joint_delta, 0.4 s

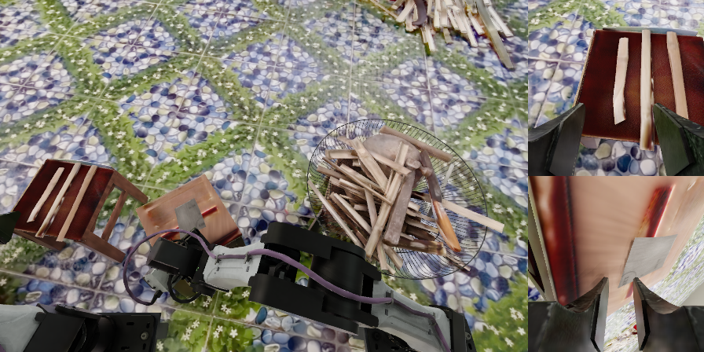R joints 74 144 86 2 19 -65, 222 175 271, 45 42 -79, 56 55 62, 25. L joints 73 127 54 25 70 46, 257 644 348, 97 -5 -25, -5 -100 0, 70. Camera 23 4 986, 47 -1 -88, 0 -100 2

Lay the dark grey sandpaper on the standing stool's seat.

R523355410442505523540 L500500500500500500499
